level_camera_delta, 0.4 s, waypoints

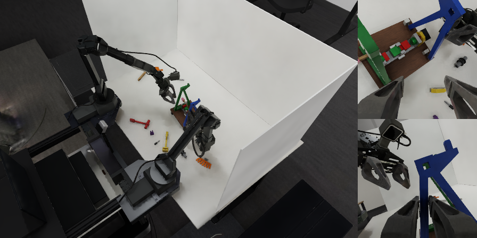R 63 1067 809, -35 -33 87, 83 33 46, 11. L -29 1035 878, 56 77 -30, -11 -29 -95, 54. Camera 1231, 0 81 58, 100 0 0

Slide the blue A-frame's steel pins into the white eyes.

R506500502500503500489 L500500500500500500501
